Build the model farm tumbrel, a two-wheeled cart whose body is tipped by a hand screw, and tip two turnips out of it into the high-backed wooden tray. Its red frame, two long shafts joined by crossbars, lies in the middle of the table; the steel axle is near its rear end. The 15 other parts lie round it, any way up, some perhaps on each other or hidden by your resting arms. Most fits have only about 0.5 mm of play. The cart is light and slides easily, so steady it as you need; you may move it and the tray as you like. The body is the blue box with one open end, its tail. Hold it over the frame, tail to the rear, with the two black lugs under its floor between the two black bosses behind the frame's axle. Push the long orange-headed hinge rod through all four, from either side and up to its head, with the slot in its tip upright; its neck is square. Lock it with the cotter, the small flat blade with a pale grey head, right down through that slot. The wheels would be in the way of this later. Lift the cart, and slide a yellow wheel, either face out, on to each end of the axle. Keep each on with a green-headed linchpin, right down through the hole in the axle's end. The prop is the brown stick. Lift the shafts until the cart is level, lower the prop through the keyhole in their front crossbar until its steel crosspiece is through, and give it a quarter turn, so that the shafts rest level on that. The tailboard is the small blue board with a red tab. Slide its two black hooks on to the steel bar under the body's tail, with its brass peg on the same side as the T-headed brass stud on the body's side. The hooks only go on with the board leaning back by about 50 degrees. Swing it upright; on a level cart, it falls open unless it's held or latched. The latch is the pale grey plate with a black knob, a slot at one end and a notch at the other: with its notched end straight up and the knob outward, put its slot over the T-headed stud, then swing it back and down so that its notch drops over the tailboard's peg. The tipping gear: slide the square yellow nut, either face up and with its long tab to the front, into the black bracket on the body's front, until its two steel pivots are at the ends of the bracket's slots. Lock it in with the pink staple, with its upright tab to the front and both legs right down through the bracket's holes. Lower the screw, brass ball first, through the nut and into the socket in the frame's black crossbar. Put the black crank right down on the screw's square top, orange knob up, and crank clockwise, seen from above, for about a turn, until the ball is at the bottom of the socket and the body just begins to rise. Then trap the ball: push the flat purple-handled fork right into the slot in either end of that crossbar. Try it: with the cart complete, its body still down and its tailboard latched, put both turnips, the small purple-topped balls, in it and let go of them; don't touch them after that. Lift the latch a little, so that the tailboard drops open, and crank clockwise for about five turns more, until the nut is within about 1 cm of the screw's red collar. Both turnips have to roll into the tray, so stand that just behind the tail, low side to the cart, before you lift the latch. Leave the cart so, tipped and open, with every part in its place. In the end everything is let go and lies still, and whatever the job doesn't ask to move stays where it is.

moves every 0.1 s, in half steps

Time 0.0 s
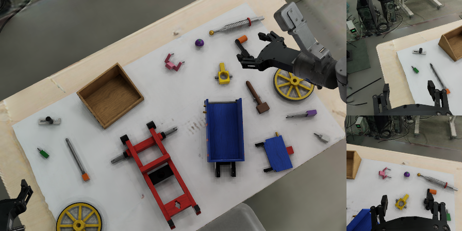C572 R555709360441557558569499572071e614705252 L418715280480558579597501525071e483708177

R494504493499494497460
R490506487496488494460
R480512479495480491468
R472516472496476490486
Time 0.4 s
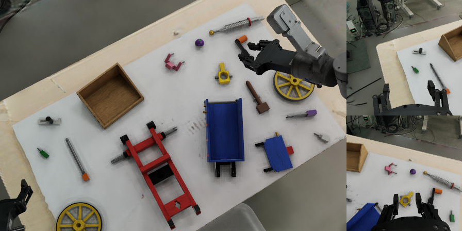C572 R552711357438561550561498579029e618703255 L418715280480558579597501525071e483708177

R464520460494472487495
R456524453494468489500
R472514472497480492500
R473516470496482494500
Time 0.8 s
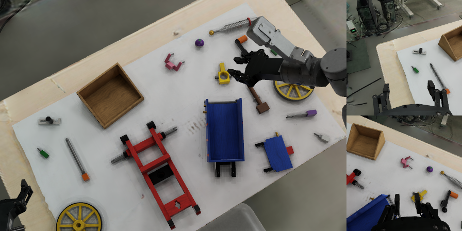C572 R545715349435567536546497589027e623700260 L418715280480558579597501525071e483708177

R459520456494476493500
R464520460496480494500
R465518463498480495500
R458522453496476494500
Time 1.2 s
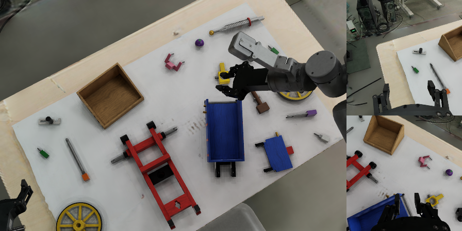C572 R537719340433570523532499595027e625699263 L418715280480558579597501525071e483708177

R459522456496476494500e514484529
R459522458496476494500e514484529
R459526456496476494500
R456524453497478497500
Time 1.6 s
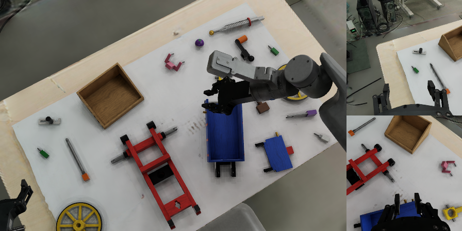C572 R528724331433573509515501599027e626696268 L418715280480558579597501525071e483708177

R456524453497478497500
R455526450494474498500e496488531
R456524453494476498500e497486535
R461528458497478497500
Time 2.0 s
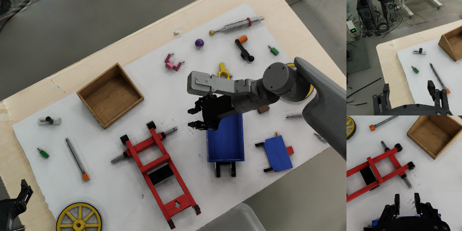C572 R519729321433574495498504600027e624695274 L418715280480558579597501525071e483708177

R455528452496474499500
R458526455496476500500
R457526457496476500500
R456530454496474500500e475490535
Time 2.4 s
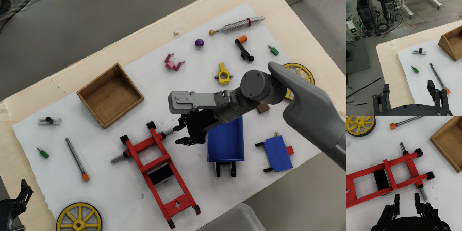C572 R510735311435574481480508598027e619695278 L418715280480558579597501525071e483708177

R460524460495478502500e482486536
R472524472496480500500
R475524475497480501500
R475520477497484501500
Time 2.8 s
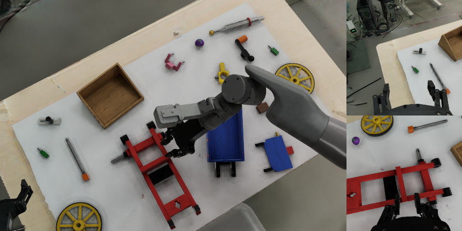C572 R504740305438572470466510593027e614694284 L418715280480558579597501525071e483708177

R480514479497488501500
R486510486497490501500e492486525
R489510489497492501500e495482528
R495512496501492498500
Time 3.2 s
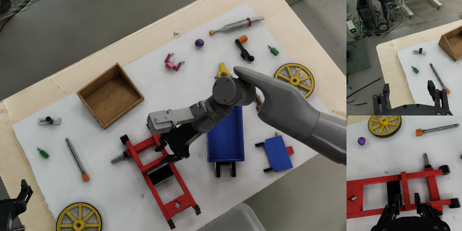C572 R501743302440571464459511591027e612692287 L418715280480558579597501525071e483708177

R492508493500492500500
R490506492499494502500
R492508493497494501500
R493508491497492501500e494486521
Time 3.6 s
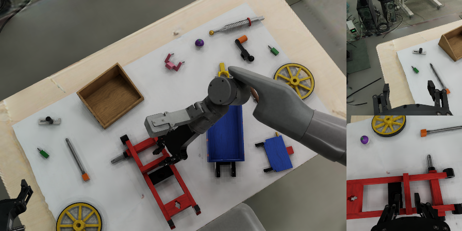C572 R499744300441570460455512588027e610692288 L418715280480558579597501525071e483708177

R492506493499494502500e497482523
R501506503
hold
hold
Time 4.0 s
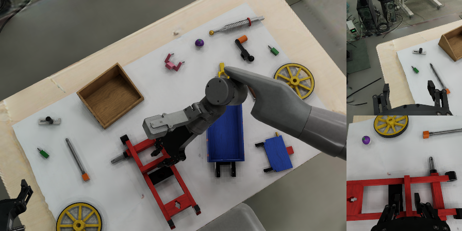C572 R499745300441570459453512587027e609690291 L418715280480558579597501525071e483708177

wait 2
R498510499
R494520498499500497500
R490524494
R487520490
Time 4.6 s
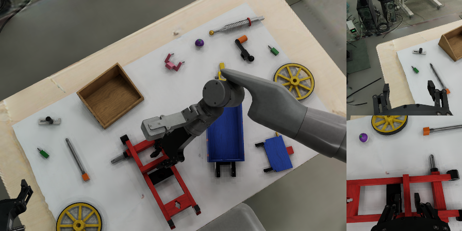C572 R498748299442571459453513587027e608690291 L418715280480558579597501525071e483708177

R488520491500500500493e491498505
R490520492500500500493e493496506
R495516496503500499495
R495510496
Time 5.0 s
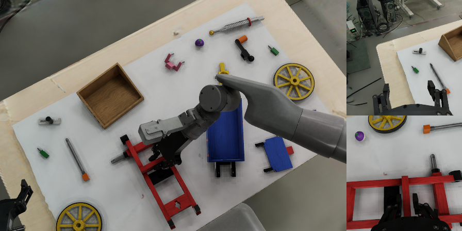C572 R496752298442571460454512588020e606690291 L418715280480558579597501525071e483708177

R496506494
R496506494
R497504497498498499480
R497502497497498501480
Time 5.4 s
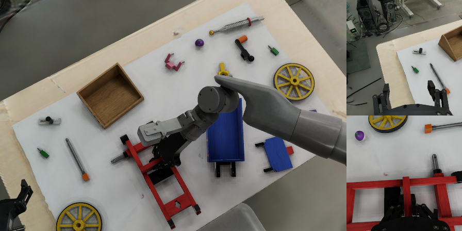C572 R496753298443571459453513587012e606691291 L418715280480558579597501525071e483708177

R498500499499500502489
R499500497500500500488
R499500497500500500488
R499494497
R499488497
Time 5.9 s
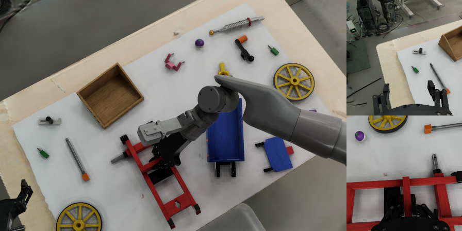C572 R496753298443571459453513587012e606690291 L418715280480558579597501525071e483708177

R499478497
R498468499
R496460500
R495454502
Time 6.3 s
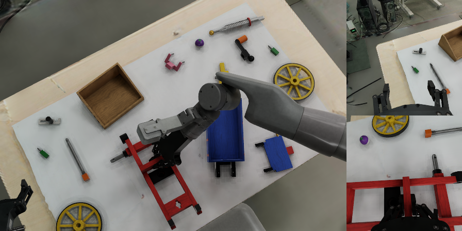C572 R496747297443571459453513587012e607689292 L418715280480558579597501525071e483708177

R496468500e507486514
R497486501e504488510
hold
R496496499
